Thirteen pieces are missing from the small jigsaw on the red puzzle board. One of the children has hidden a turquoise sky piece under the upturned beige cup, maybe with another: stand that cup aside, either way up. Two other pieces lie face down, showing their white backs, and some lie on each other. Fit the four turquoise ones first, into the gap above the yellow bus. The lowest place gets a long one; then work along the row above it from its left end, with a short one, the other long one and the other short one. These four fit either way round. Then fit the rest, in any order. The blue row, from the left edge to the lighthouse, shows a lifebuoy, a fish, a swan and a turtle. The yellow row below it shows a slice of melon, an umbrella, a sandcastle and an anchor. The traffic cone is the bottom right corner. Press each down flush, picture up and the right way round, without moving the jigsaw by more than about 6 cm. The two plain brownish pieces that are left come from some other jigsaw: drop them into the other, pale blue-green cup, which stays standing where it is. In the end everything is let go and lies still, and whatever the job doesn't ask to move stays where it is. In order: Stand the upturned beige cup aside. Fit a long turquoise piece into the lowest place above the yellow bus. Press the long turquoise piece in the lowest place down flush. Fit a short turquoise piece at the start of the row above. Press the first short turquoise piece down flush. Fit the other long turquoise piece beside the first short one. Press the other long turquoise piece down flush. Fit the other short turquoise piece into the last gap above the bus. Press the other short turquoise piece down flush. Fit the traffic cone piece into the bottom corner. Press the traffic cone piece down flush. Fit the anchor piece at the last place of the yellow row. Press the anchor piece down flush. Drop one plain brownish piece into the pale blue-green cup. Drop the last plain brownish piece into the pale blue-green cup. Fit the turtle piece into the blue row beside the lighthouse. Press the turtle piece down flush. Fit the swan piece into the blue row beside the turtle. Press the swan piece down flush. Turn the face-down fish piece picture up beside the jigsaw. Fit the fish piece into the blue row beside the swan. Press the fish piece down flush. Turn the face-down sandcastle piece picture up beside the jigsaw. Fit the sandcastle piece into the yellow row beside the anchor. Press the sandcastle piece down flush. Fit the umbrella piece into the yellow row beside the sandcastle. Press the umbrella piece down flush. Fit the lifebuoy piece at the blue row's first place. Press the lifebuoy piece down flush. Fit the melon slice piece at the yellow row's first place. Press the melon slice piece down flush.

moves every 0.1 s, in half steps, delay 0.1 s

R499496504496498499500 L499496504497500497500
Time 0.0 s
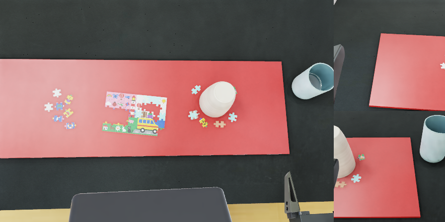C578 R582656253495519598600502505095 L415650244491511599600499510095

R496492507494496501500 L498496508493500496500
R487482530478490499500 L502486527480504490500
R481474549464486498500 L505480546469506483500
R468480575454482496500 L515482573459508483500
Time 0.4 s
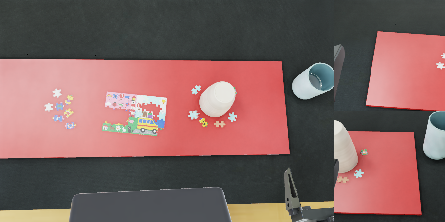C578 R581654256492529595600502508095 L415647247492518598599494509095

R455490588452478494500 L526494589454510486500
R448514601451480492500 L533512603451504492500
R438530607453478490500 L544526610450504495500
R424560607452476486500 L582548614451516500500
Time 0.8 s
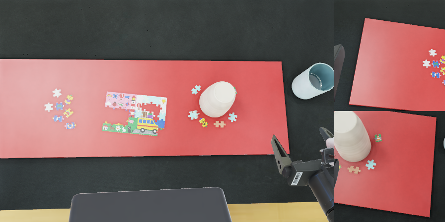C578 R573653273482558580598501520095 L419643263498541591599486509095

R414580604452478486500 L584562614454510505500
R407604589454478484500 L606588606455510509500
R408614576459478483500 L618604601456508513500
R435586545472484488500 L626622580459510518500
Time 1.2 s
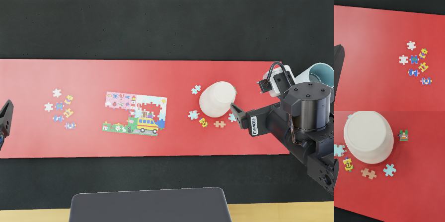C578 R556669292480581555594500535095 L435651283502562579599488506095

R460552524485490495500 L629632564463512519500
R484516509 L593608536474510517500
R492502507 L552574515483504513500
R497498505 L518534502492500507500
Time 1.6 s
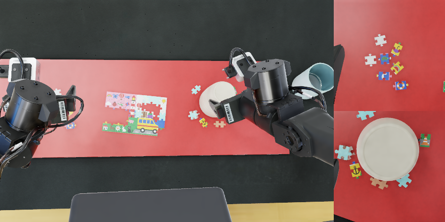C578 R550679296481587545591499541095 L455669294500575567600498502095

R497496505 L506514501
R497496503 L498508500
R497498503 L496506499
L497506497
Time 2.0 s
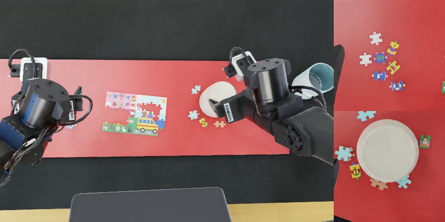C578 R550679296481587545591499541095 L457671295500575566600499502095

L497506497
L496504499
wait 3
R500516490
R499534477
R497550483
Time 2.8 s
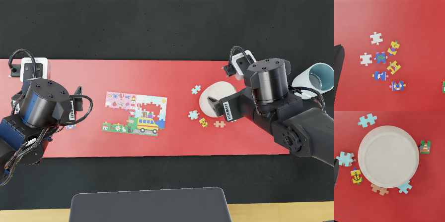C578 R549680297479586547591500541095 L457672295499576565600499502095

R496554501
R493550515
R495550515
R498538510
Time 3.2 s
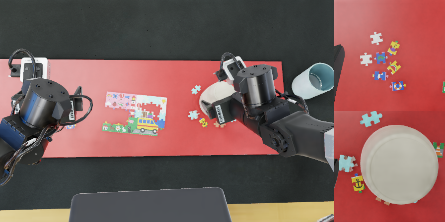C578 R547689298479586546591500541095 L457672295499576565600499502095

R501526504
R502510500
R504504499
R505502497
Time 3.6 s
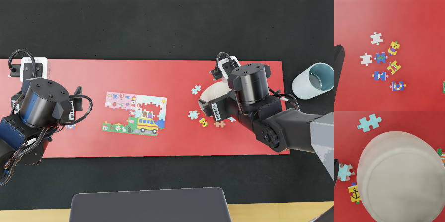C578 R546693299480586546591500541095 L457672295499576565600499502095

R505502497
R503502497
R503502497
R502502498
hold
R502500498500500498492
R502500498500500500492
R500500500500500500484
R500500502500502500484
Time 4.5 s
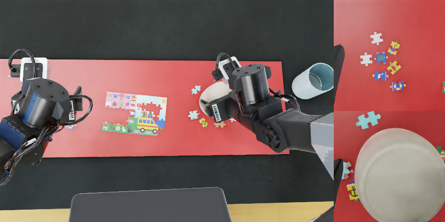C578 R547693299480587545591500541085 L457672295499576565600499502095

R500498502500500500484
R500500500500500500484
R500500500500500500484
R498500500500500500484
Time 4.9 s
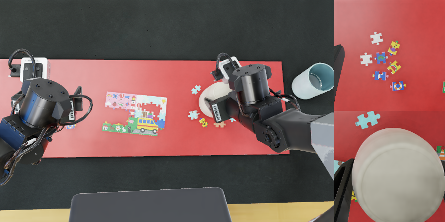C578 R547693299480587545591500541067 L457672295499576565600499502095

R498500500500500500492
R500500500500500500492
R500500500500500500492
hold
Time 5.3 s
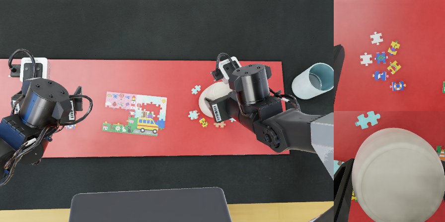C578 R547693299480587545591500541067 L457672295499576565600499502095

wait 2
R500490500
R500482500
R500466500
R499448506
R514456503506506501490
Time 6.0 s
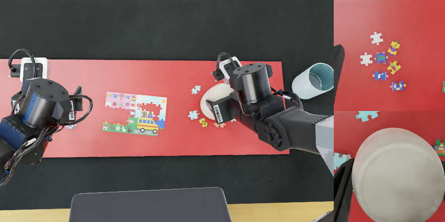C578 R548690297481588543591500541067 L457672295499576565600499502095

R532476495506510501490
R573494475502520500490
R604500461500528500490
R618498456502532500490
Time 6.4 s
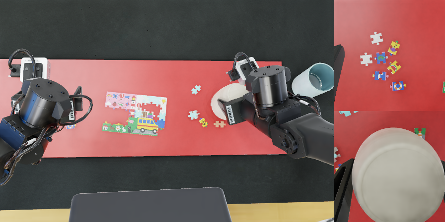C578 R557687295485587546594499533067 L457672295499576565600499502095

R620496456502532500490
R622498456502534500490
R622498456502534500490
R622500454502534498490
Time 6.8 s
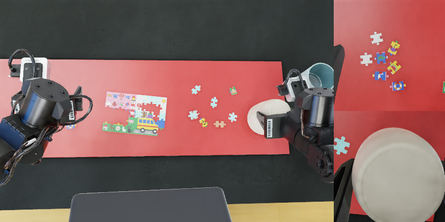C578 R579687286494587548599500512067 L457672295499576565600499502095

R624500455502536498490
R615504457500534498490
R608506462500532498490
R571522474500520500490
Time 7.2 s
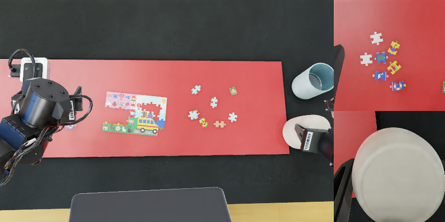C578 R602687278504587549600500492067 L457672295499576565600499502095

R538538484500512500490
R510538490
R501528494
R498516500
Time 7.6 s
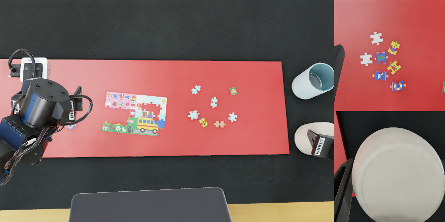C578 R609693276508587549599499484067 L457672295499576565600499502095

R498510500
R498506498
hold
hold
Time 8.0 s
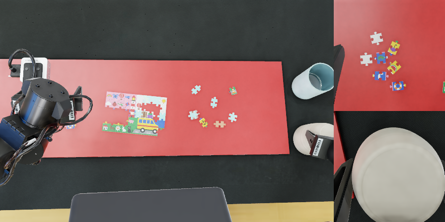C578 R609694275508587549599499485067 L457672295499576565600499502095

hold
R500500500500500500528
R500500500500500500528
R500502500500500500519
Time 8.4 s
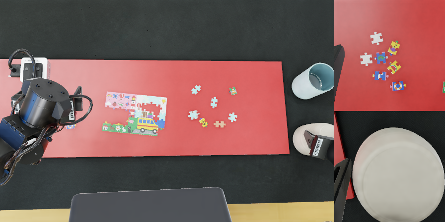C578 R609694275508587549599499485083 L457672295499576565600499502095

hold
hold
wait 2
R500494498
R499488496
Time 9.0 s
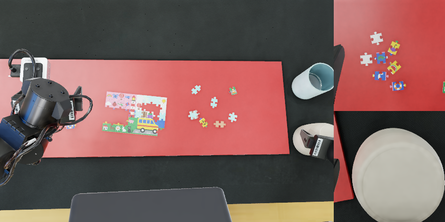C578 R609695275508587549599499485093 L457672295499576565600499502095

R500464492
R502440492
R503426495505500497500
R504426493
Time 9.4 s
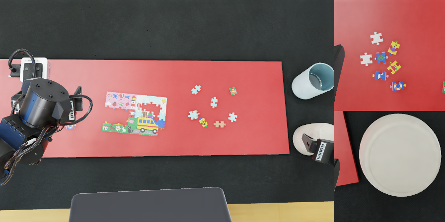C578 R608689272507588547599501485093 L457672295499576565600499502095

R494444501507500495500
R482464508507500495500
R438478522507494497500
R405482533507490497500
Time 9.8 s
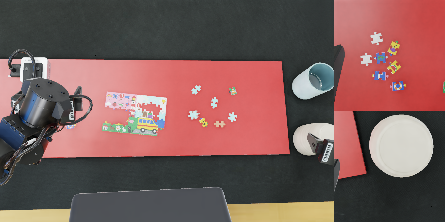C578 R605680272508587548599500483093 L457672295499576565600499502095

R376482543511484498500
R366486543510482500500
R360486542510478500500
R360486544510480500500
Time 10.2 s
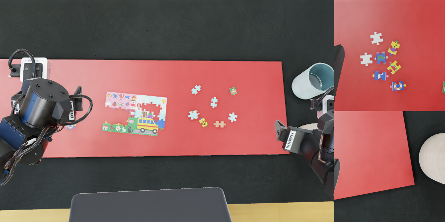C578 R584678279509584553599498486093 L457672295499576565600499502095

R360486544510482502500
R360488542508482502500
R364488543508484500500
R364488543508486500500
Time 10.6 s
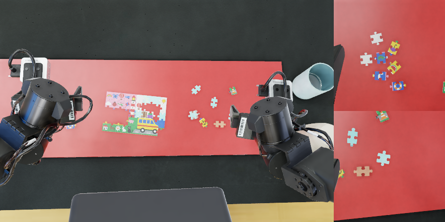C578 R559675287504580560600499494093 L457672295499576565600499502095

R371490538508488502500
R378490537506488501500
R417492525504492501500
R450492516
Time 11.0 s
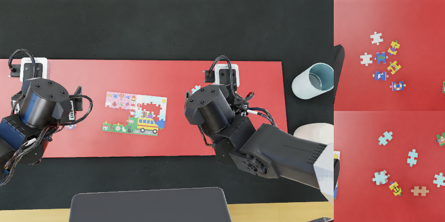C578 R536674295499578563600499502093 L457672295499576565600499502095

R480494506
R491494506
R497498503
R498498502
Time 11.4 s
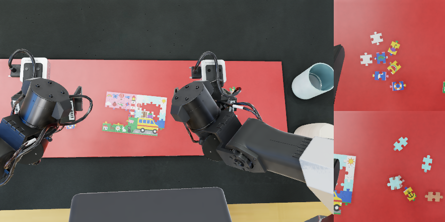C578 R532673296499577564600499503093 L457672295499576565600499502095

R498496502
R498496502
hold
hold
hold
